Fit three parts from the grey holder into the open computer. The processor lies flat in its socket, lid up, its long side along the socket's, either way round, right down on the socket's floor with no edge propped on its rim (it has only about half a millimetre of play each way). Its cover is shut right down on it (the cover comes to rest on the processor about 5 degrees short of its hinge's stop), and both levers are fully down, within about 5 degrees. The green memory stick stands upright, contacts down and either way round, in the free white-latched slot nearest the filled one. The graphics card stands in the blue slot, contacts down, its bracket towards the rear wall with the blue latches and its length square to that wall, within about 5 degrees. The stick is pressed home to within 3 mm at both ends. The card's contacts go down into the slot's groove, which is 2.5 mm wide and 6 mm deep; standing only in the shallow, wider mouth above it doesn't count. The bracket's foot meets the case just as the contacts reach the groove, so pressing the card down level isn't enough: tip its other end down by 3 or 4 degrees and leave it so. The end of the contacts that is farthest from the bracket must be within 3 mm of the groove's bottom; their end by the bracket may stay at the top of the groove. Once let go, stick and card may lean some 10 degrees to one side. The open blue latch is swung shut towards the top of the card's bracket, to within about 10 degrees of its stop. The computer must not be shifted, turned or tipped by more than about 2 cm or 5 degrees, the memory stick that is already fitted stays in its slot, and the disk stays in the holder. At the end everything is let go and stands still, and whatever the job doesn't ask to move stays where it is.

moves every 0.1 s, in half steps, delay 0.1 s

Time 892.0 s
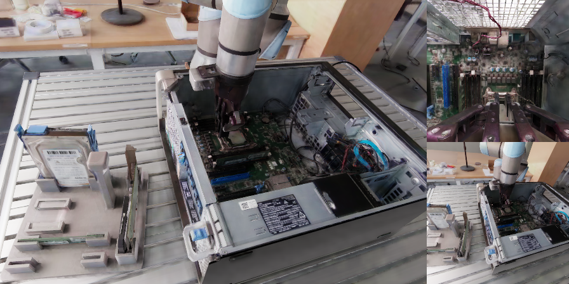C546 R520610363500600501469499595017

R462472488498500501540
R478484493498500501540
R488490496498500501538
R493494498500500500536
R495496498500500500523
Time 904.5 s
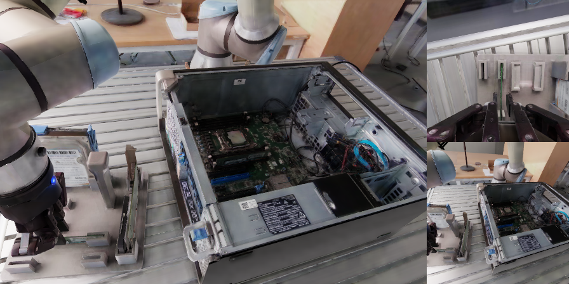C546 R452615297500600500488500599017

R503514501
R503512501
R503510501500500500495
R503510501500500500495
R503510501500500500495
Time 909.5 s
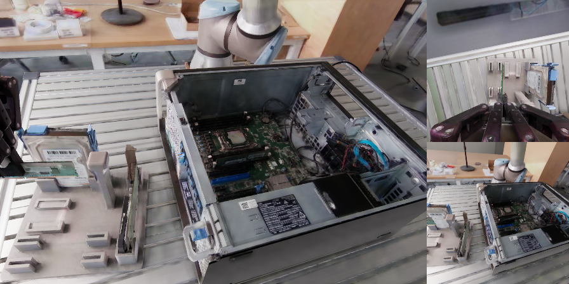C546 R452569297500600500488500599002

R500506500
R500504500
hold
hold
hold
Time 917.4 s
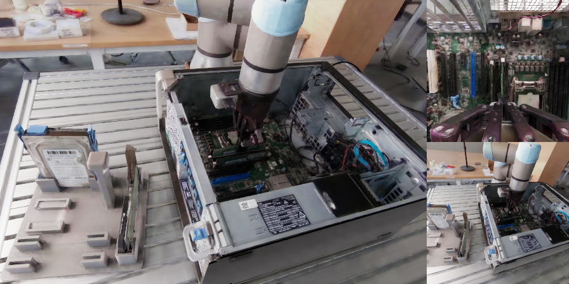C546 R532612352499600501470499595002

hold
R500504500
R500506500
R501506502
R501506502
R501506502
R501506502
R501508502
R501506502
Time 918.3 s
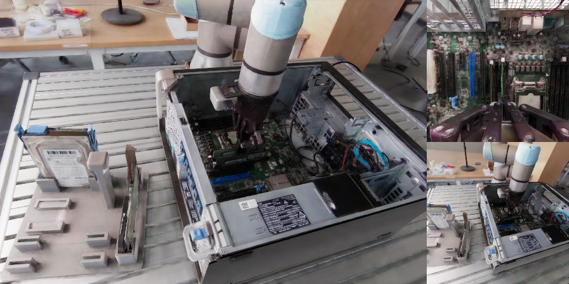C546 R532613352499600501470499595002

R501506502
R501506502
R499508503
R499508503
R499506503
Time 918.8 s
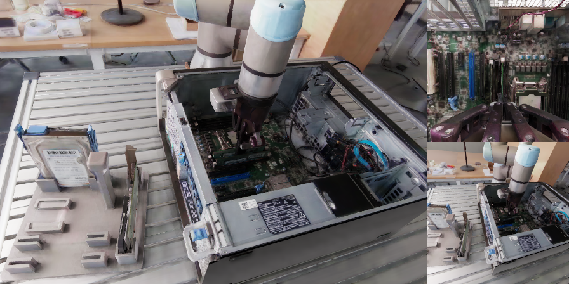C546 R532614352499600500470499595002

hold
hold
hold
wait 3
R501500502502502499514
hold
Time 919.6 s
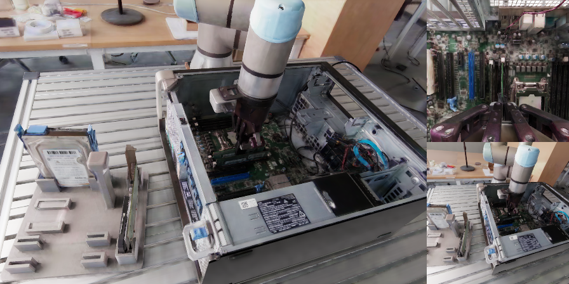C546 R532614352499600500470500595002

R501500502502502499505
R501500502502500499505
R499498498500500500495
R499498498500500500492
hold
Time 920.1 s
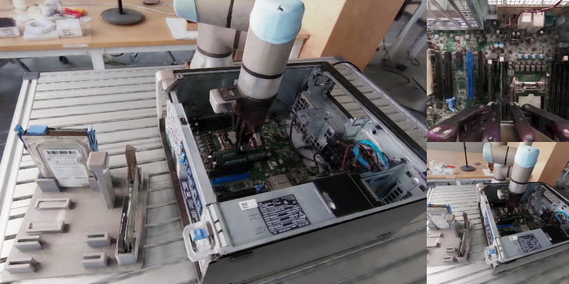C546 R532614352499600501470499595008

hold
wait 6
R497458499
R492418496
R480380490498500501509
R469356485498500501509
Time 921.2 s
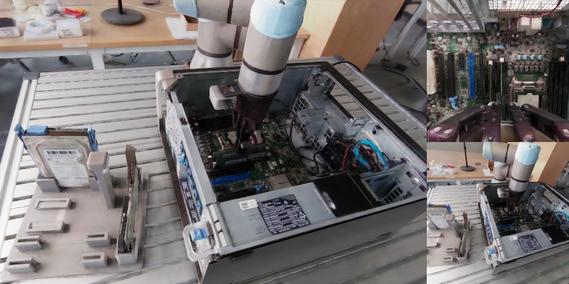C546 R531610352499600501470499595007

R460344482498500501516
R455338480500500500516
R450334479500500500517
R450334479500500500515
R461372486500500500510
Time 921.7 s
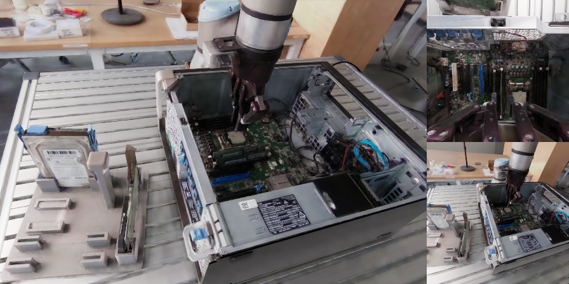C546 R525588349499600501470499595022

R473412490500500500508
R486450496
R493474498
R497488499
R498492501
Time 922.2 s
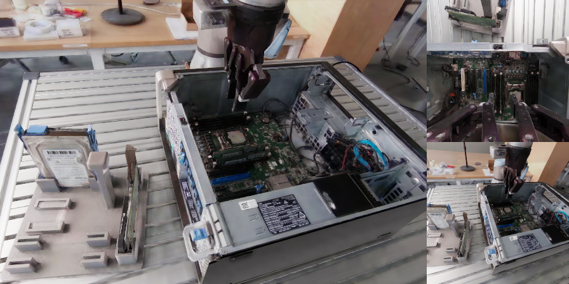C546 R521575347499600501470499595031

R500496500
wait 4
R499502498
R495500493500508500500
R488498485500518500500
R480496473500530500500
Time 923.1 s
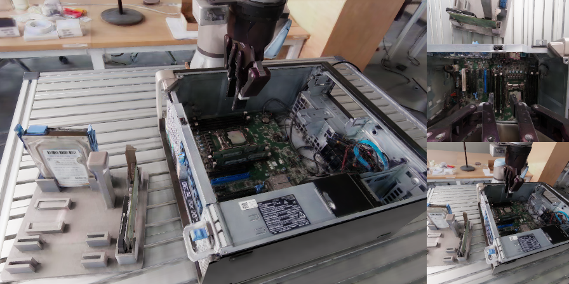C546 R521574347499600501471499596031

R470494462501542502500
R460492451501554502500
R450492441501564502500
R443490433501574502500
R434492426500582500500
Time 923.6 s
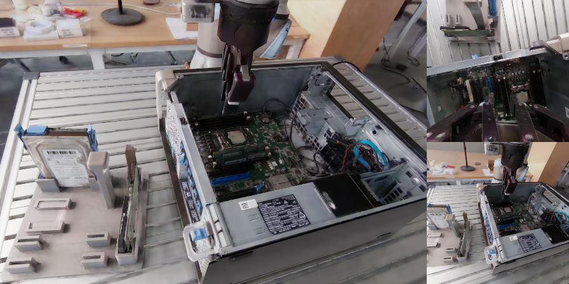C546 R517573341499600501493499600031

R427492419500590500500
R422494415500594500500
R417496413500600500500
R412498412500602500500
R408502413500604500500
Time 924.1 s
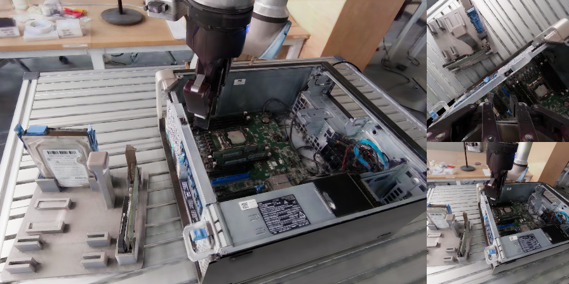C546 R506572329500600501539499592031

R407504416498602501500
R406506418498602501500
R407508422498598501500
R409510428500594500500
R414512435500588500500
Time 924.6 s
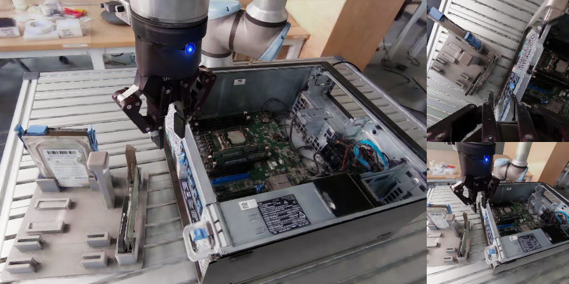C546 R493572317500600501580500560031

R420512441500580500500
R427514449500570500500
R437512458500560500500
R448510467500548500500
R462508475500536500500
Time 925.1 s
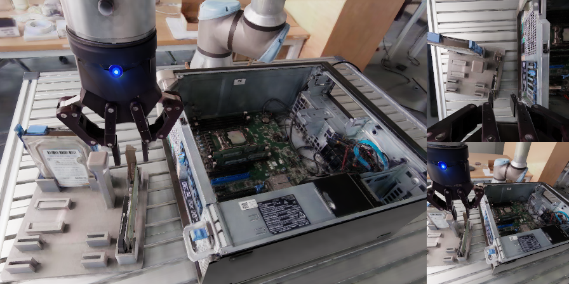C546 R481574308500600500598500521031

R475506483500522500500
R484504491500512500500
R492504494500506500500
R495502498
R496502499
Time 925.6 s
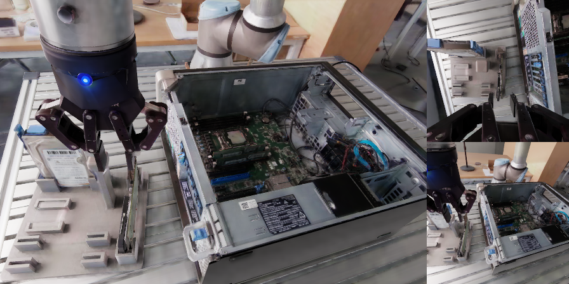C546 R478575306500600500599500512031

hold
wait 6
R499534498
R498606494
R502676499
R503694503
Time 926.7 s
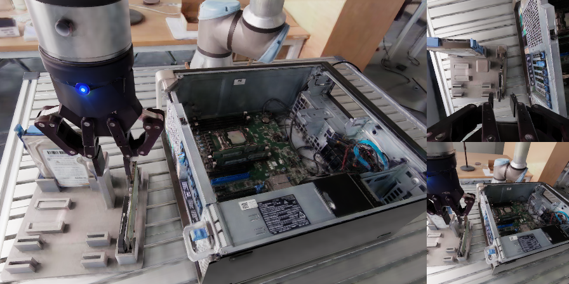C546 R477581305500600500599500511031

R505656507
R505604507
R505558507
R503530503
R503514503
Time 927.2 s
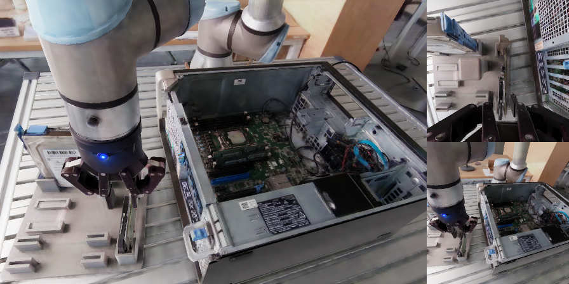C546 R478600305500600500599500511031

R503508501
R503504501
hold
hold
hold
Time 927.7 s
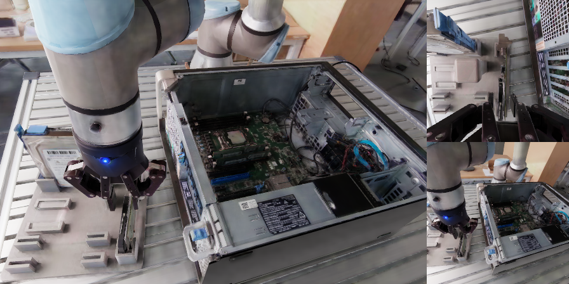C546 R478601306500600500599500511031

hold
R500504500
R500508500
R500514500
R500516500
R500518500
R500516500
R500516500
R500514500
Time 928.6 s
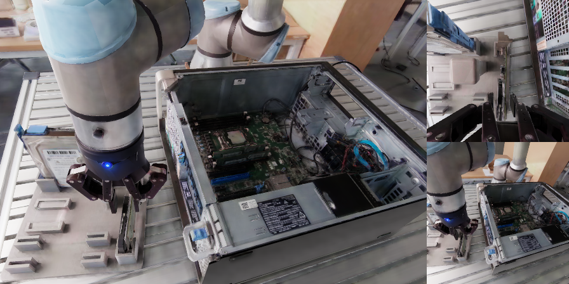C546 R478603306500600500599500512031

R500514500
R498512501
R498510501
R498510501500500500495
R498508501500500500495
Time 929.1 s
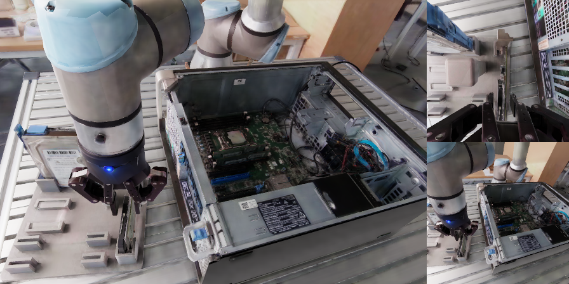C546 R478605306500600500599500512031

R498508501500500500495
R498508501
R498508501
R497510499
R497510499
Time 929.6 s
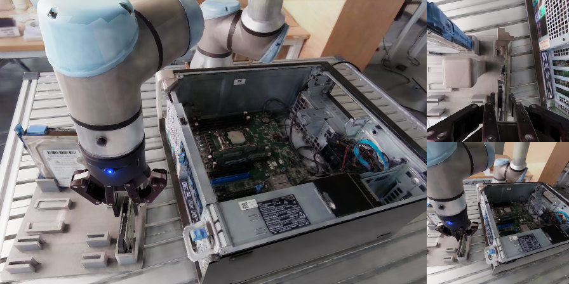C546 R478607306500600500599500512026

R497510499
R498510501
R500508500
R500506500
R498504501
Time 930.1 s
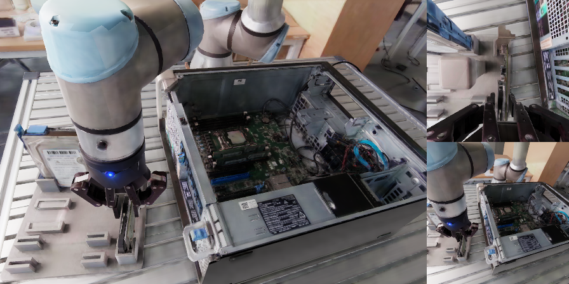C546 R478608306500600500599500512026

hold
hold
hold
R498500501500502500474
R498500501500502500474
R500500500500502500474
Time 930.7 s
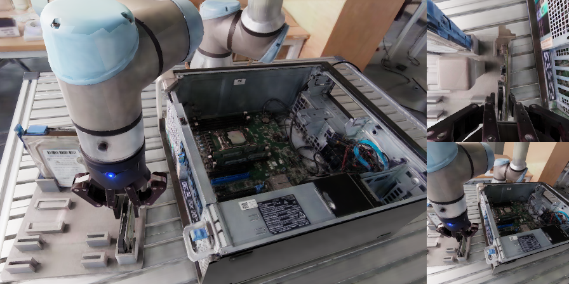C546 R478608306500600500599500512026

hold
R500500500500500500486
R500500500500500500486
R500478500500500500486
R500456500
R500418500
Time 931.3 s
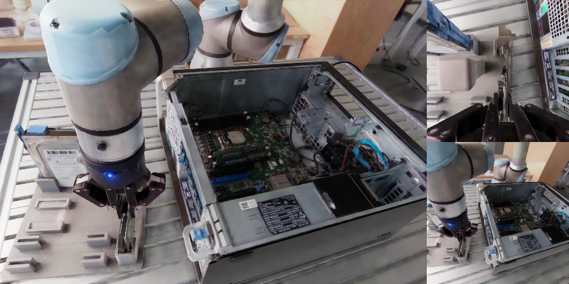C546 R478608306501600500599499511015

R499386498
R499356498
R499336498
R499322498
R500360500
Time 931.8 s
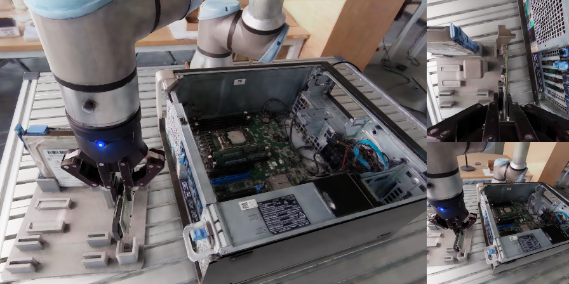C546 R478592306501600501599499511015

R500356500
R502350499
R502336499
R502366499
R503404501
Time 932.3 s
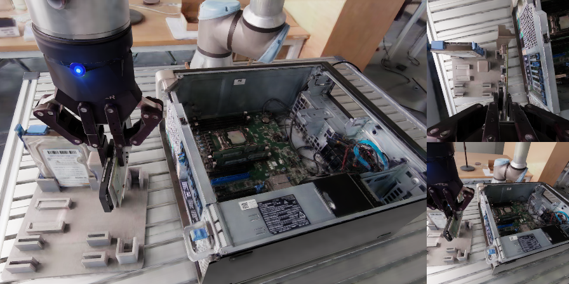C546 R478570306501600500599499511015

R503442501
R503468501
R502482499
R502488499
R502492499
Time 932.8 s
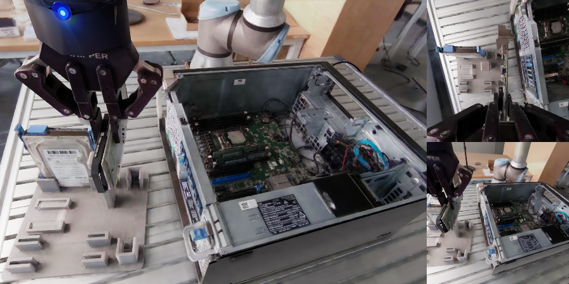C546 R478561306501600500599499511015

R502496499
hold
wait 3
R503502501500496500490
R511502502500490500490
R526502508500478500490
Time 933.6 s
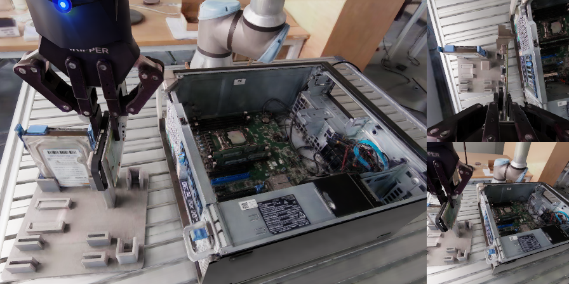C546 R478560306500600500599500511015

R543500513500466500490
R562498519502452499490
R579496526502438499490
R593496531503426501490
R605496540503414501490
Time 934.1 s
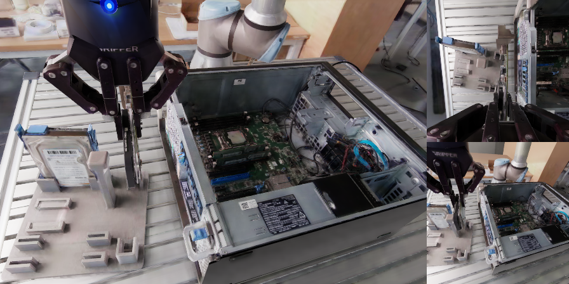C546 R485560308500600500595500530015

R615496545502406499490
R620498552502398499490
R624498558502392499490
R626500564502390499490
R625502567502388499490
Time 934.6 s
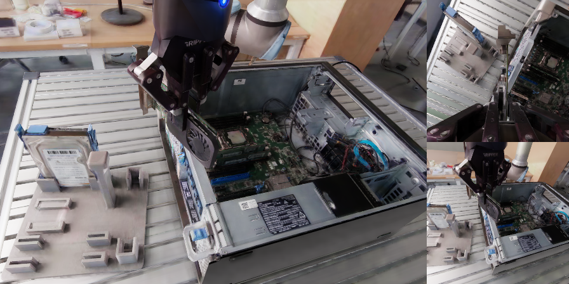C546 R502559314500600501569499572015

R622504570502388499490
R616506572502390499490
R610506572500394500490
R601506571500400500490
R591508566500408500490
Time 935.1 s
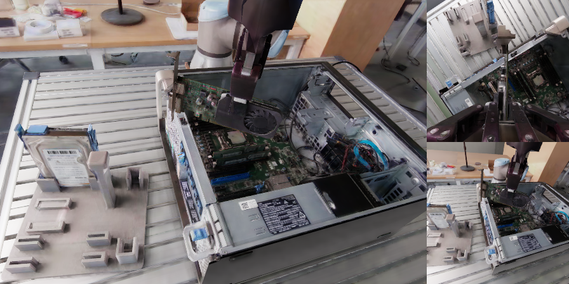C546 R520559324499600501519499598015

R578508560500418500490
R567508553500430500490
R553506543502444499490
R538504531502458499490
R524504521502474499490
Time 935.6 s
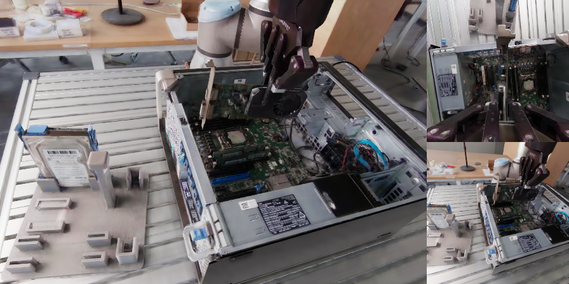C546 R531560333499600501478499598015

R513502514502484499490
R507502508500492500490
R504502505
hold
hold
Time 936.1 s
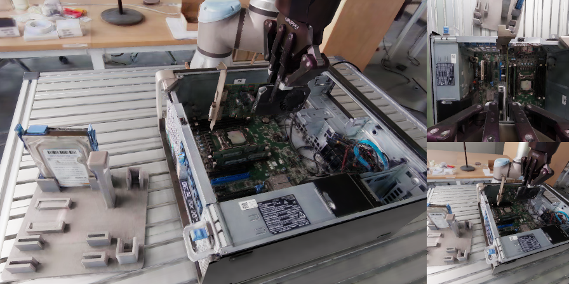C546 R534560335499600501469499595015

R499518496
R494564489
R490624482
R488682483499500503490
R485718494499502504490
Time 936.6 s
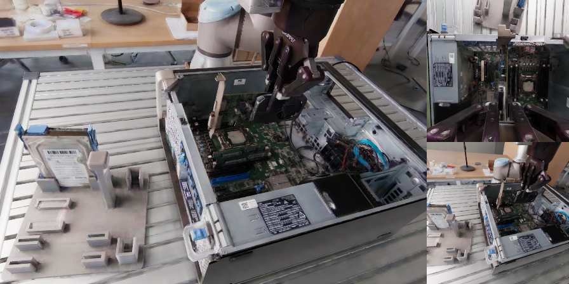C546 R534567334499600500469499595015

R487720506
R490682514
R493626515
R493576511
R496542508
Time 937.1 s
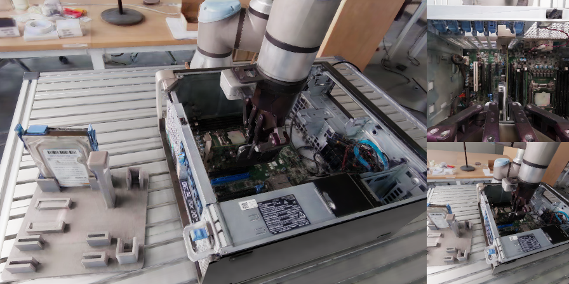C546 R532595334497600500469499595015

R497522503
R496510501
R498506501
R497504499
R498502501
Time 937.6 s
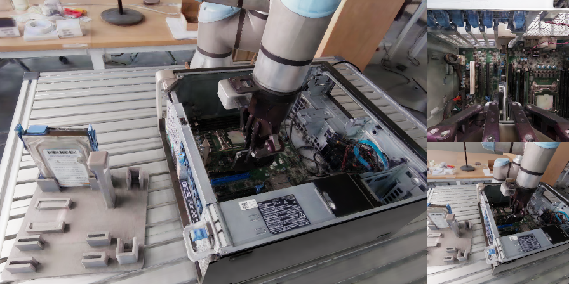C546 R532599335497600500469499595015

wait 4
R497500499
R496504499
R493506498
R491506499
R490508497
R491508499
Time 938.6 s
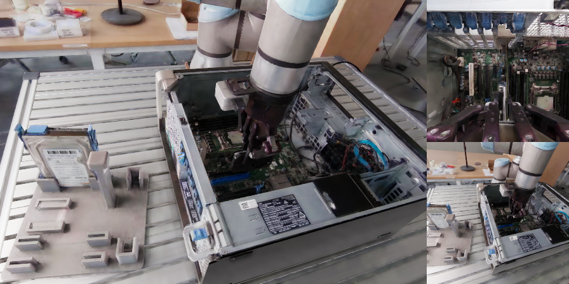C546 R531599335497600500470499595015

R493508498
R495508498
R496508499
R497508499
R497508499
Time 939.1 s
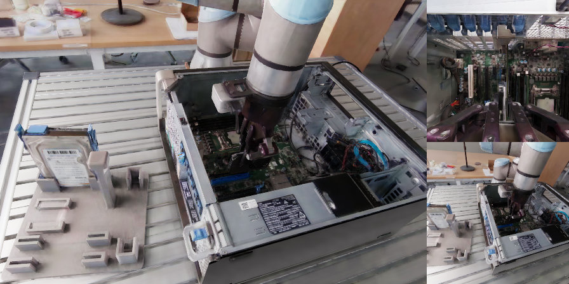C546 R530600335497600500470499595015

R497508499
R497508499
R497508499
R497508499
R499508498
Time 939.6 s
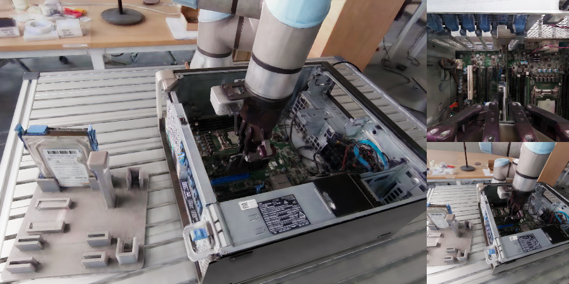C546 R529601335497600500470499595015

R500508500
R500506500
R500504500
hold
hold
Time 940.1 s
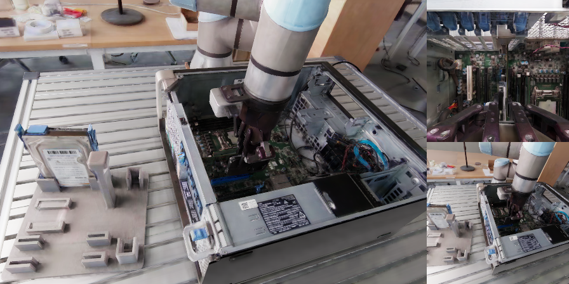C546 R529603334497600500469499595015

hold
R499502498
R499504498
R501504497
R501504497
R501504497
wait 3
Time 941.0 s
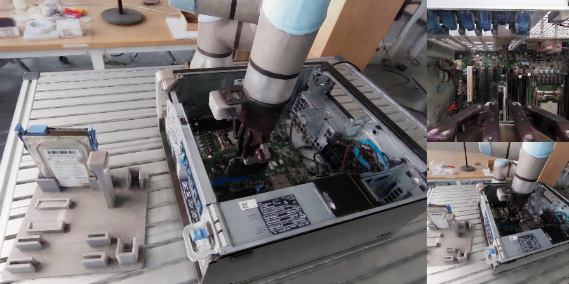C546 R529603334497600500469499595015

hold
hold
R502502499
hold
R500504500
hold
hold
hold
hold
hold
R501500502
R501498502
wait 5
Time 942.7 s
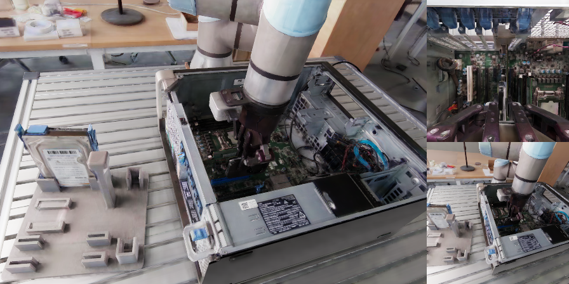C546 R529604334497600500469499595015

hold
R500500500
R500502500
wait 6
R498504501
hold
hold
hold
hold
hold
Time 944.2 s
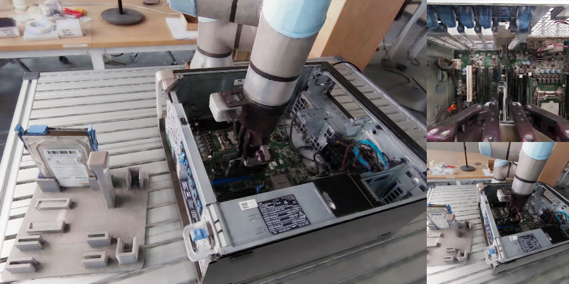C546 R529604334497600500469499595015

R500500500
R500502500
R500504500
R500506500
R500506500
R500506500
R500504500
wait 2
